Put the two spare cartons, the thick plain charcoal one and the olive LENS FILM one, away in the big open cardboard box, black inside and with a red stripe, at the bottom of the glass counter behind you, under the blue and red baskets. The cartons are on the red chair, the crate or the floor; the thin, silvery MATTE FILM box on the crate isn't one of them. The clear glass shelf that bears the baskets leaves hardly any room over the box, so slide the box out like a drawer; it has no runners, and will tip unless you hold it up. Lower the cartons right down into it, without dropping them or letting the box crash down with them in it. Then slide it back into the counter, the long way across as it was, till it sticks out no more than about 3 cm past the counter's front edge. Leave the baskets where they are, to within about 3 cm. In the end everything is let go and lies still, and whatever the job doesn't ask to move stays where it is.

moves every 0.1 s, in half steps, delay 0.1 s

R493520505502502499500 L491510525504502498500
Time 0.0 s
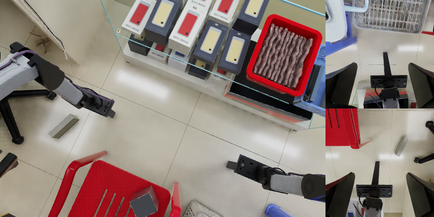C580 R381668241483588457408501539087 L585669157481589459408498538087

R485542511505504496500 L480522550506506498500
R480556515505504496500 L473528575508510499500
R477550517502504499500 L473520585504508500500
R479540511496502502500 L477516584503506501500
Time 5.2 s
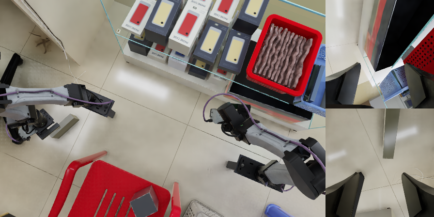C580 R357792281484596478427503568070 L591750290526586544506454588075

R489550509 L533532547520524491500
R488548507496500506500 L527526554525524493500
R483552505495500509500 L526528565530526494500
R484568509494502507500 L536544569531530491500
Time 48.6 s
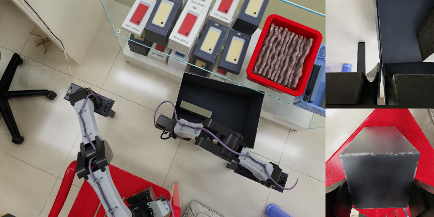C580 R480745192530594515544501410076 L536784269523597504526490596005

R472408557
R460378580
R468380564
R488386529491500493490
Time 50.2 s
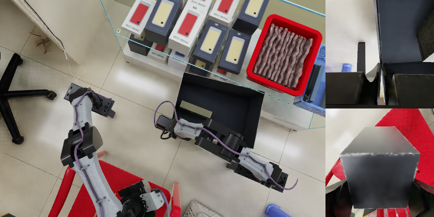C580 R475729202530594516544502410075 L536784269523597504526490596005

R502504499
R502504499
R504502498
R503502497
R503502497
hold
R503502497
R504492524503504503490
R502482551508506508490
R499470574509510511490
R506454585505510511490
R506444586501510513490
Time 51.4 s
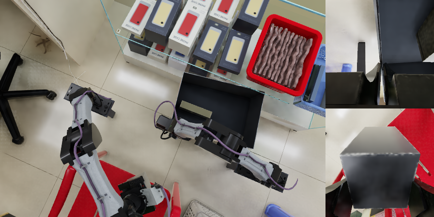C580 R474729210527594521541509409076 L536784269523597504526490596005

R501448584500512515490
R493458581499512518490
R488466583502514519490
R487478556501510517490
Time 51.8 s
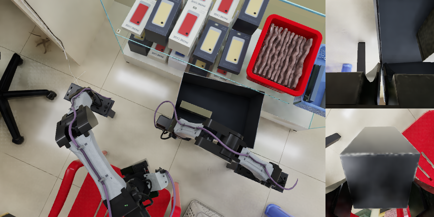C580 R476721224524594523538512408076 L536784269523597504526490596005

R489478555498512516490
R485478563499512518490
R483474583500512520490
R490474559496508515490
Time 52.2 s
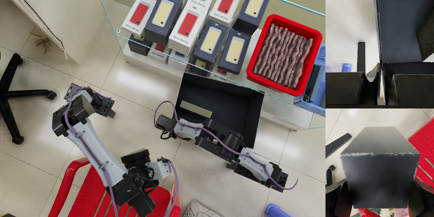C580 R476718233520595524534516407076 L536784269523597504526490596005

R490476559496510515490
R486480565498512516490
R484482581500512520490
R489484561498510516490
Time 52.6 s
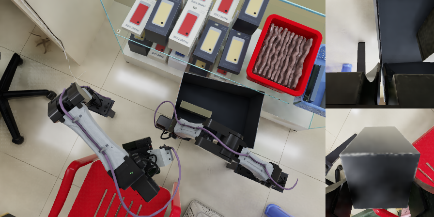C580 R476714246517596524530518406076 L536784269523597504526490596005

R489482561498510516490
R485484567499514518490
R483484583500514520490
R484486565501510517490
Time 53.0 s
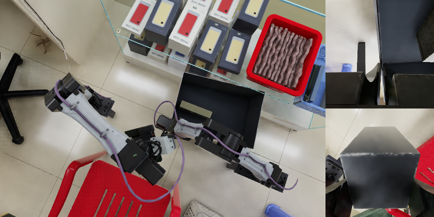C580 R478711257515596524526519405076 L536784269523597504526490596005

R486486565501512517490
R486488569501514517490
R488488583502514519490
R487488566501512517490
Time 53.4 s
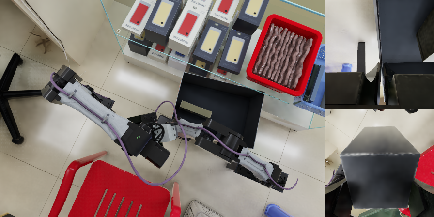C580 R479709268512596525522522405076 L536784269523597504526490596005

R490488563498514516490
R494492568498516516490
R498492581499516518490
R496492562497514514490
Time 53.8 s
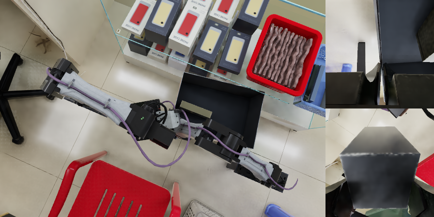C580 R481707279509596525518523404076 L536784269523597504526490596005

R504496555497518512490
R514498557495520513490
R527500569494520511490
R523500549492516508490
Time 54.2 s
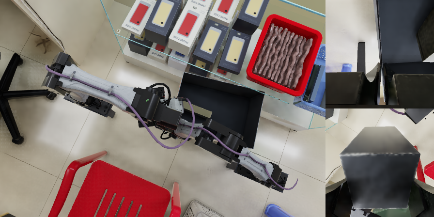C580 R483706291506596526513525404076 L536784269523597504526490596005

R543504534490518502490
R566510526488520498490
R588514532485520496490
R576518524487516495490
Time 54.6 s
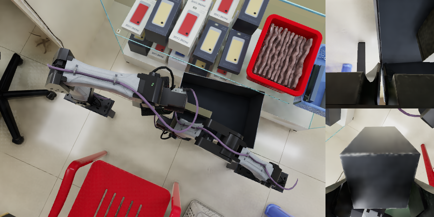C580 R487705300505597525506524403076 L536784269523597504526490596005

R578522519486518493490
R585524516485520491490
R603526521483518490490
R587524515485514489490
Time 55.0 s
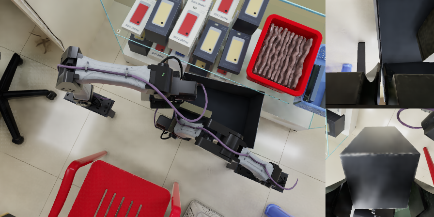C580 R496707305508597521501521402076 L536784269523597504526490596005

R588526512486516487490
R592528511486518487490
R607532517482518484490
R592528513485514485490
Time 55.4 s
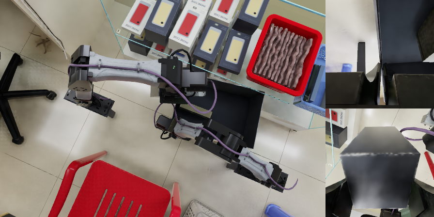C580 R505710310511598518496518402076 L536784269523597504526490596005

R592530511484514483490
R597528509484518483490
R612534513483520481490
R597530509484516483490
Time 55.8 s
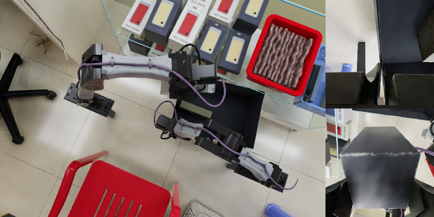C580 R515713313515598514491515402076 L536784269523597504526490596005

R595534509483516481490
R599534508481518480490
R615540510480522478490
R598534506482518479490
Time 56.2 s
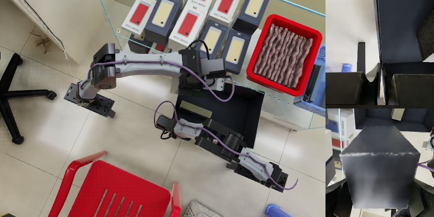C580 R525717317519598508485511402076 L536784269523597504526490596005

R595544503481520480490
R593548499479522481490
R607556502476526480490
R590548501481520480490
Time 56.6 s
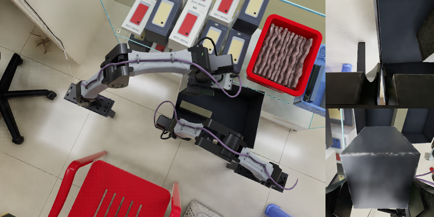C580 R535723319523597502478507403076 L536784269523597504526490596005

R569560499482518484490
R554572494485514485490
R555586492483514486490
R546610491484510487490
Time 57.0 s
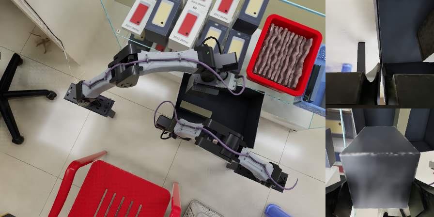C580 R541730320526596497472504404075 L536784269523597504526490596005

R538622492487508490490
R532616493487506490490
R538610492488506488490
R541608493488504483490
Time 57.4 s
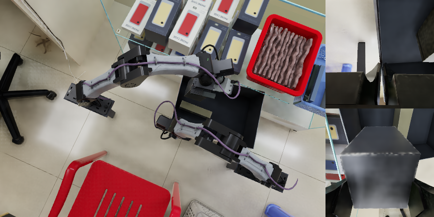C580 R541745320524597495470502405075 L536784269523597504526490596005

R541606493488504483490
R536610493489504485490
R534612494489504485490
R532606493488504488490
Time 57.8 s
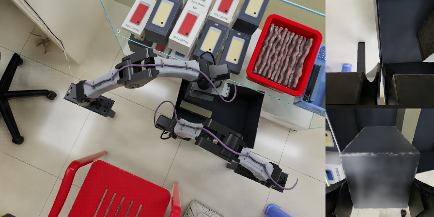C580 R542758320525597495470502405075 L536784269523597504526490596005

R529582492488504488490
R529572492488504488490
R527562493487504486490
R525562492488504488490
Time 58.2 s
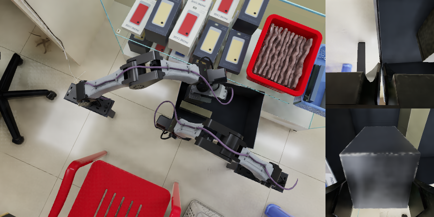C580 R543768320526596495470503405076 L536784269523597504526490596005

R520564491489504489490
R516562491488504492490
R516556491488504492490
R515552489488504492490
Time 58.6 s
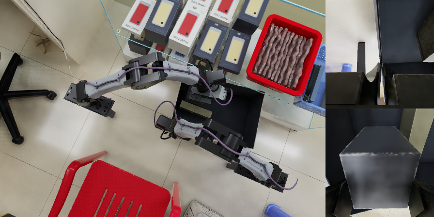C580 R543773320527596495470503405076 L536784269523597504526490596005

R516550491489504489490
R516548491489504489490
R515548489488504492490
R515544489488504492490
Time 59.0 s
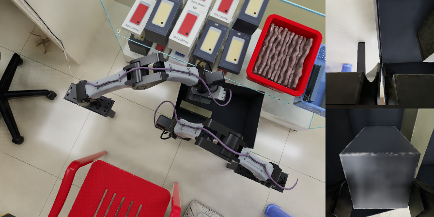C580 R544776320528596495470503405076 L536784269523597504526490596005

R513540490488504492490
R518532490488504492490
R518530490490504491490
R518530490490504491490
R518530490490504491490
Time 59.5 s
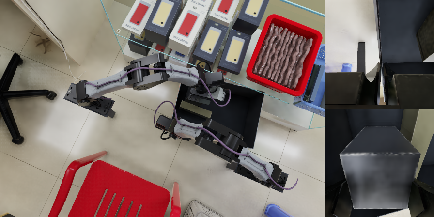C580 R543777320527596494470503405076 L536784269522597503526491596005

R518528492490502491490
R517522495492502491490
R518512497496502491490 L501498508506500498496
R517506499499500492490 L501498513508498499495
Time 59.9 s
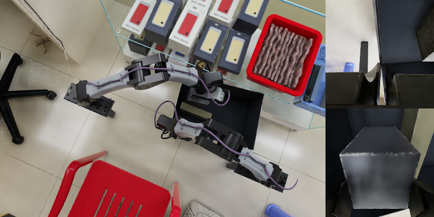C580 R543780319528595489469498405075 L536785268522598500527494596006

R513502501502500495490 L497498514508498499495
R510502502 L495500513509498501495
R508500503 L491498515509498501495
R508500503 L491498515509498501495
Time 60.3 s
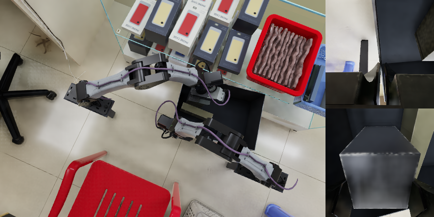C580 R544781319529595488468498405076 L537785268523597499528494596006

R506500504 L490500513509498501494
R505498502 L489500511507498501494
R505496502 L489500509506498504493
R503496503 L489500509506498504493
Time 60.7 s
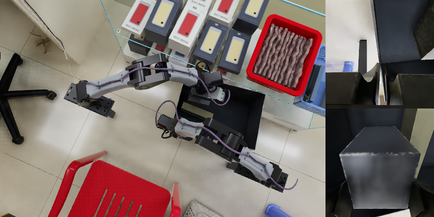C580 R545781319530595488468498405076 L538784268524597501528492596008

R501498502 L488500507
L489500505
L489500505
R496498502 L490500502
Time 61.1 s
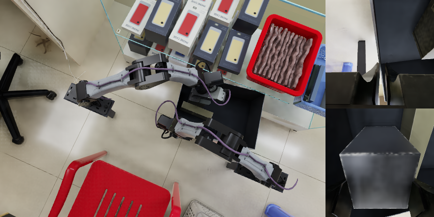C580 R546781319531594488469499405076 L538785269524597503528490596009

R494498502 L492500501
R496498502 L492498501
R496498500 L492498501
R496498500 L494498501
L496498500
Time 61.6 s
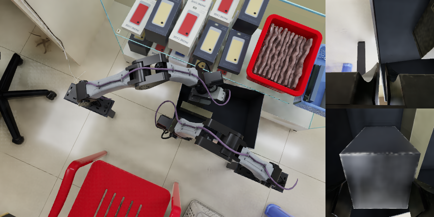C580 R545781319531594489469499405076 L537785269523597504527490596009

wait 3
L501498506
L503498512
L503498512
L503498512
R500498500500500500514 L503498512
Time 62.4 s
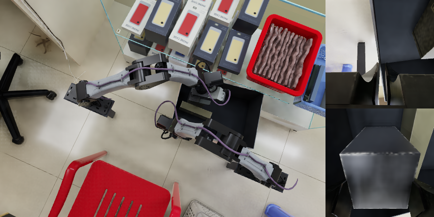C580 R545781319530595489469499405076 L537785270523597504527490596009

R500498500500500500512 L503498512
R500498500500500500511 L503498512
R494498496 L509496505
R490500496 L518496492493504494492
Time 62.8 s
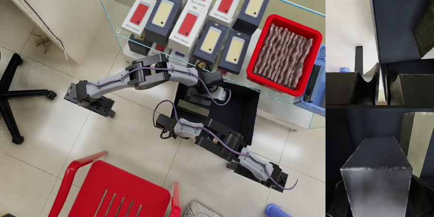C580 R546781320532594490469501405086 L534785272519598507525488596009

R490500496 L523496488492506492492
R490476498 L523496488492506492492
R490454498 L521496489492504492492
R490426498 L521498487492504492492
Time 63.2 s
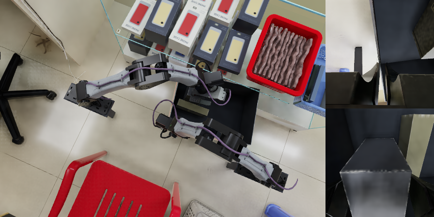C580 R546781320532594491469501405086 L534785272520598507525488596009

R490396498 L516498487493504494492
R492388497 L512500486494502496492
R484380494 L504500490
R470384491 L501502491
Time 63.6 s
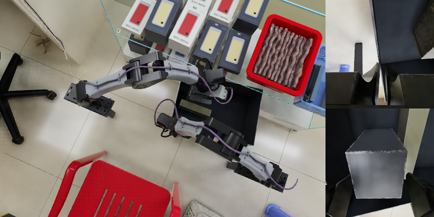C580 R546772320532594491469501405086 L537784272523597505526489596009

R456396488 L497502493
R434410489496500506500 L498502494
R422420490497500508500 L498502496
R419430489497502508500
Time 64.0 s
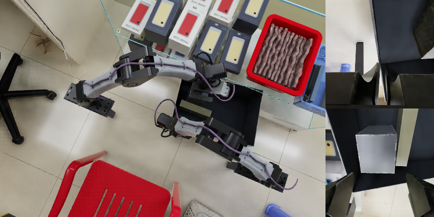C580 R543757320534594491469502405086 L536784271523597504526490596009

R419430493496502506500
R418434496
R417440499
R435454501
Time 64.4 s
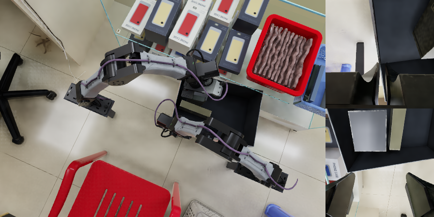C580 R533749318533594491469502405086 L536784271522597504527490596009

R444462502
R447468499
R445470498495502504500
R451468497
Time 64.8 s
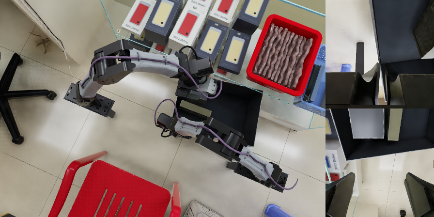C580 R527744319532594491469502405086 L536784271522597504527490596009

R456468499
R458474498
R457476497495500504500
R456478495495500504500
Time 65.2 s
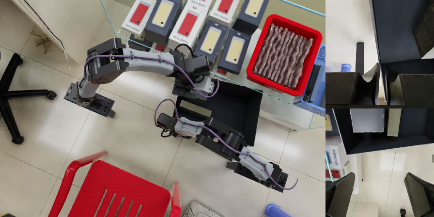C580 R524741320533594492469503405086 L536784271522597504527490596009

R456478495495502504500
R462478497495502504500
R466482497495502504500
R470486495495500504500
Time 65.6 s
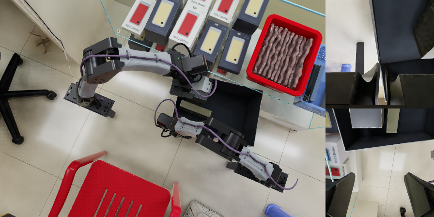C580 R521740320533594492469503405086 L536784271522597504527490596009

R470488495493500505500
R472488495493500505500
R472488495495500504500
R478490494494502502500
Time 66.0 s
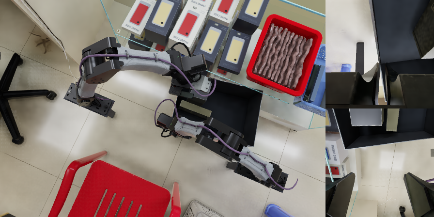C580 R520739320532594492469502405086 L536784271522597504527490596009

R486494493
R494500496
R497502497
hold
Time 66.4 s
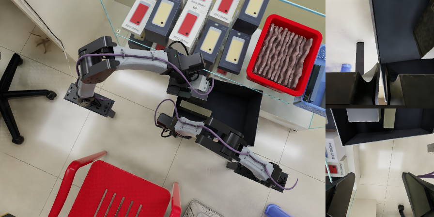C580 R518738319532594490469500405086 L537784271523597504527490596009

hold
hold
hold
L517500495504502498492
L535500491506504498492
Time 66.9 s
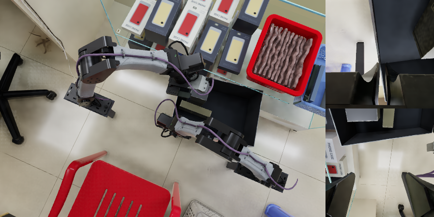C580 R518738319531594489468500405086 L537785271523597504527490596009

L560496483507504497492
L570486485510506498492
L566484491514508503492
L562486502516508506492
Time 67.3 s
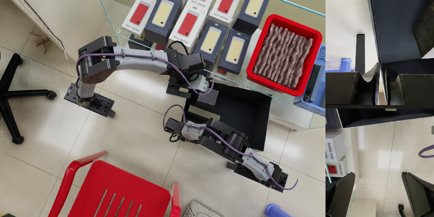C580 R518738319531594489468500405086 L549785264527596501527491596009

L544492512517506508492
L548494510516506506492
L555498507515506504492
L551496507512504503492
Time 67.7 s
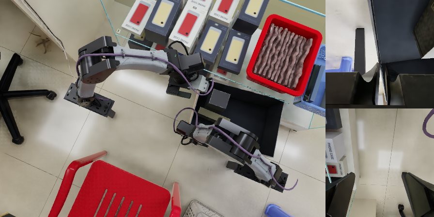C580 R518738319531594489468500405086 L559784261526596502531490595009

L560496503512504502492
L566498502512504502492
L558498504512500502492
L562498502511500500492
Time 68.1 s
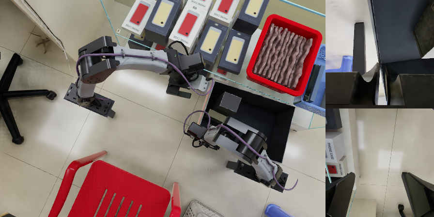C580 R518738319531594489468500405086 L570784258525597502535489593009

L559498505511500500492
L555498507512498502492
L536500513512496502492
L530500513511496500492
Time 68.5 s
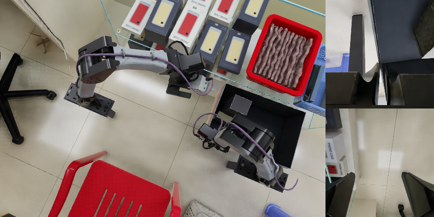C580 R518738319531594489468500405086 L581783255525597501539489591009

L528502514511494500492
L528502514511496500492
L528500514511496500492
L529498512507496497492
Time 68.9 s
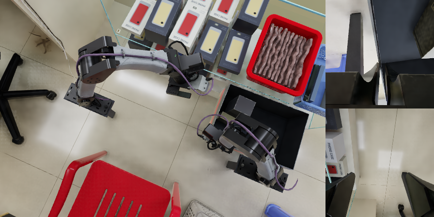C580 R518738319531594489468500405086 L585784254523597502540489591009

L527498512507496497492
L524498511507494497492
L523500512509494496492
L524500511509494496492
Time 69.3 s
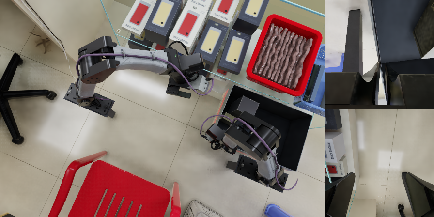C580 R518738319531594489468500405086 L588783253523597501541489591009

L519500514509494496492
L515500515509496496492
L512498517509494496492
L510500518509494496492
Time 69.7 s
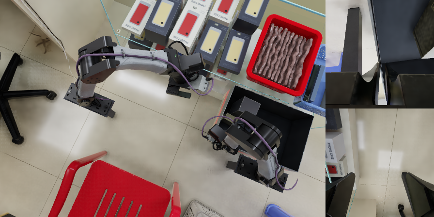C580 R518738319531594489468500405086 L589784252523597501541489591009

L509498516509494496492
L511498515509496496492
L510498513507496497492
L507498510506498498492
